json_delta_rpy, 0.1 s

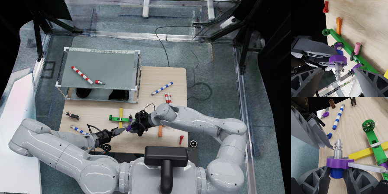R 269 149 118, -17 75 -64, 92 -12 -38, 21. L 258 198 138, 47 -75 -46, -3 51 -86, 48. Camera -23 53 1304, 38 2 -92, 5 -100 0

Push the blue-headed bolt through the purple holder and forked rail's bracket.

{"right": {"grip": 0.11}, "left": {"position": {"x": -0.6, "y": 2.0, "z": 1.1}}}
